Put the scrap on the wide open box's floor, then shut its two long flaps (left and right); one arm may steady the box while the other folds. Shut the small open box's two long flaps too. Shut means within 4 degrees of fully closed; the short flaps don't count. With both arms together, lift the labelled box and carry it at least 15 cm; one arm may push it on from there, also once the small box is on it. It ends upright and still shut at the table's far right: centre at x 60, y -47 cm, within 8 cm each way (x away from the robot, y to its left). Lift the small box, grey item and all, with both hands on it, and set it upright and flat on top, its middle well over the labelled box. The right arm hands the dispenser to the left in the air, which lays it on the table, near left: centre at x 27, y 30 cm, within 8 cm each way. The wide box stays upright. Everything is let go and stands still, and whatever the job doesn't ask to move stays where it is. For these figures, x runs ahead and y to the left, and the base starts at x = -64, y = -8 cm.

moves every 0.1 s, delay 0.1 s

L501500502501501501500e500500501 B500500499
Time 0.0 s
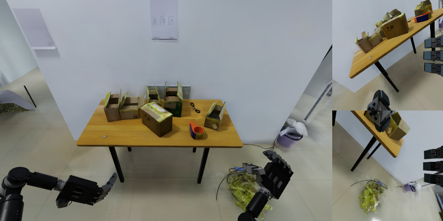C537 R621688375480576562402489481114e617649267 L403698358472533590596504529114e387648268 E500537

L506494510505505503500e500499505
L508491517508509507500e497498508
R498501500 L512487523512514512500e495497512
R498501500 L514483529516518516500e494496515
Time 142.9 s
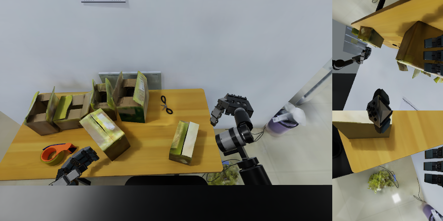C554 R570671360478590463422461452114e584637250 L419666302587476544494582557114e360631249 E500554

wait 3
R499500501e501500500
R496499503502500502500e500500499
R490498505504500504500e500500497
R484498507505500505500e500500497
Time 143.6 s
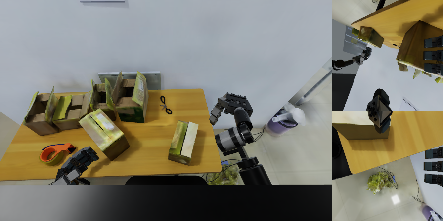C554 R568670361476590465423460451114e584637250 L419666302587476544494582557114e360631249 E500554

R480497509506500506500e499500497
R474495509508499507500e499499495
R469495508508498508500e499499494
R464495506508497510500e499499494
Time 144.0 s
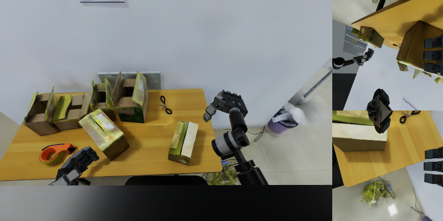C554 R558668365466590474427457447114e584637248 L419666302587476544494582557114e360631249 E500554

R458494504508496511500e499499493
R454495499508494512500e499499493
R451495495507493513500e499499492
R450496490505492512500e499499493
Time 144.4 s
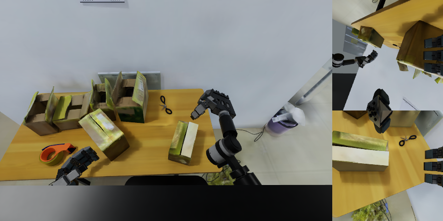C554 R540665366450585482440451437114e583637245 L419666302587476544494582557114e360631249 E500554

R449496486503491513500e499499494
R449497482502490513500e499499494
R451499478501490513500e499498493
R456500476499491511500e499499494
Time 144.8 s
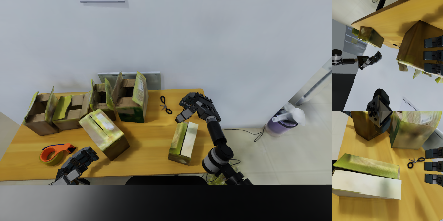C554 R518663360436574478459444428114e583636243 L419666302587476544494582557114e360631249 E500554

R461501476498491510500e499499495
R466500477498492510500e499499495
R473502480498493507500e500499496
R481502484498495504500e500499497
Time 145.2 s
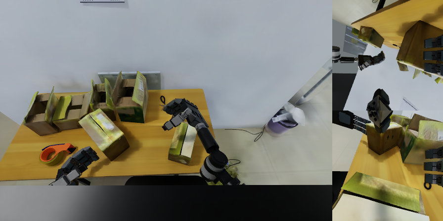C554 R502663350429563468478437426114e583635240 L419666302587476544494582557114e360631249 E500554

R489501491499497503500e500500498
R496500497e500500499
hold
hold
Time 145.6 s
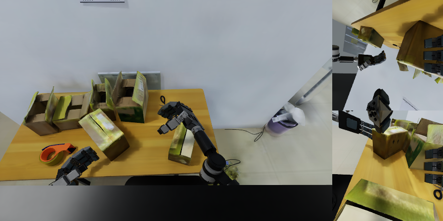C554 R498663346428559464484435426114e583635240 L419666302587476544494582557114e360631249 E500554

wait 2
R498500500e498500501
R492499501500499502500e497500504
R485498502499496504500e496501510
R479497503499494506500e496502516
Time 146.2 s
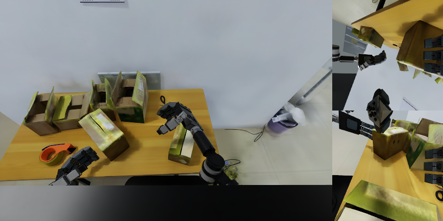C554 R496664346427558463486434426114e582635241 L419666302587476544494582557114e360631249 E500554

R473496504498493508500e495502520
R470498503497491508500e494502525
R467496502495490510500e493501528
R467498501493489509500e492499530
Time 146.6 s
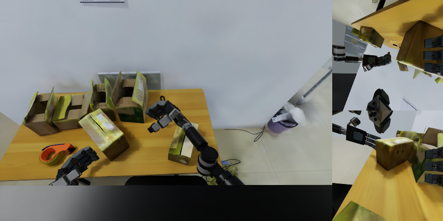C554 R483662347425545452504430429114e579636250 L419666302587476544494582557114e360631249 E500554

R468499500491489508500e491498531
R470498499489489509500e492497533
R474502498488489507500e493495534
R477499499484490508500e493494534
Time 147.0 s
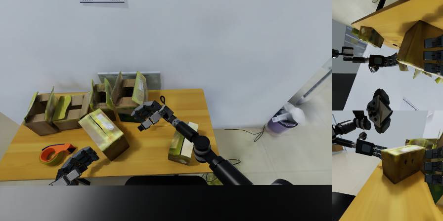C554 R470661346429526435524422443114e576635263 L419666302587476544494582557114e360631249 E500554

R480501499484490506500e493492534
R484502499484492504500e493491532
R488501501483493503500e494490529
R492503501484494502500e495489528
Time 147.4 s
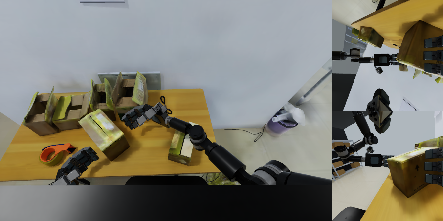C554 R462661345437501422538413468114e573631276 L419666302587476544494582557114e360631249 E500554

R494501502484496501500e496490524
R496501503486497500500e496490521
R498501502489497500500e497491517
R499500502492498500500e498494512
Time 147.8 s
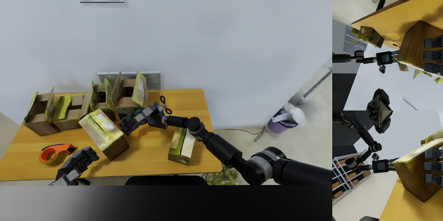C554 R459662346442482420541409491114e571627286 L419666302587476544494582557114e360631249 E500554

R499500501495499499500e499496507
Re500499503
hold
hold
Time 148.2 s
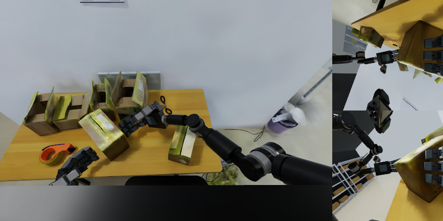C554 R459662346443477421540408497114e570626289 L419666302587476544494582557114e360631249 E500554

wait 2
R498501499 L504502504
R495503497 L508503508
R496502497 L506502506
R496501497 L506502506
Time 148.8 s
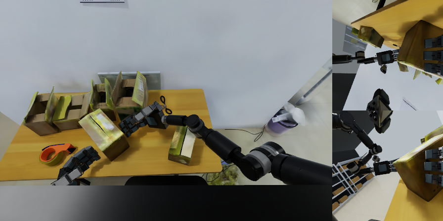C554 R459663346442478421540408497114e570625289 L420667303586476544494582557114e361632249 E500554

R495503496 L508504508
R496502498 L506502506
R495501498 L506502507
R494502496 L508503509
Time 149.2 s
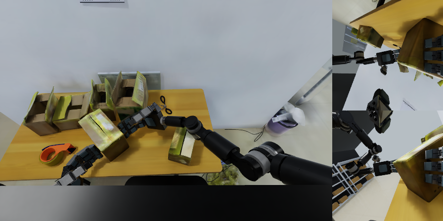C554 R457664346442478422540408497114e569625289 L423668306586476544494582557114e363632250 E500554

R496501497 L506502506
R502500493500501501500 L504501498
R505500488500502501500 L505501493499502500500
R506502486499502500500 L505501493499503501500
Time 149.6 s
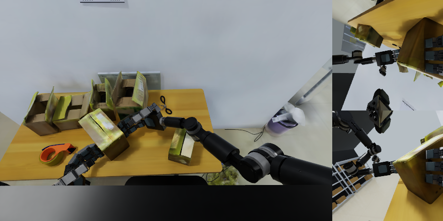C554 R457664345441478422540409495114e569626286 L424669307586475545494582557114e364633251 E500554

R506502486500503499500 L504501493500504501500
R506502486500503499500 L503501492500504500500
R505503486500502499500 L503500494500504500500
R505503486500504500500 L501500495500505500500
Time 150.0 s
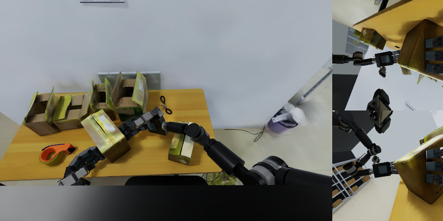C554 R459663340437478425540409493114e572631277 L425669304588477541496582556114e363632250 E500554

R505502485500506500500e508510474 L500500496500507500500
R503501486500505500500e507507477 L500501496500506500500
R503503485500505499500 L498501497500507500500
R502501485500508500500 L496500498500509500500
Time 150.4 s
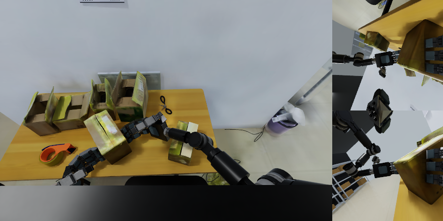C554 R461663335431478431540409490114e575634267 L424669302591477533500582557114e359631252 E500554

R501502485500507500500 L496500499500508500500
R501501485500507500500 L495501499500508500500
R502501484500508499500 L495500499500509500500
R501501484500507499500 L496500499500508500500
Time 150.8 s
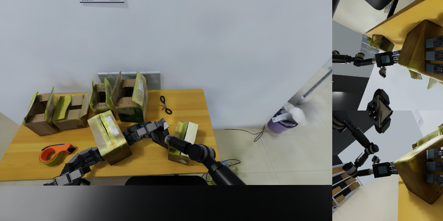C554 R462664330423478440538409485114e573633254 L422670302595477522507582556114e352627256 E500554

R501501485500507500500e495493471 L495500499500508500500
R501501484499508500500e495491470 L494500498500509500500
R501501485500507500500 L495500498500509501500
R505501495 L494500498500504501500
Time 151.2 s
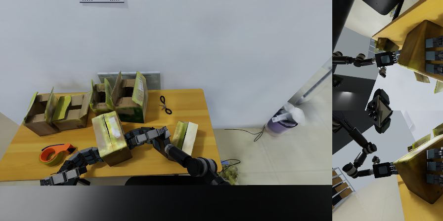C554 R463664324417477449536409481114e570630242 L420670301597477510514582555114e346623261 E500554

R509501503500499499500 L493500496500499500500
R508500505 L493500496
R508501509500498500500 L492500499
R507500512e513511516 L491500501500499500500
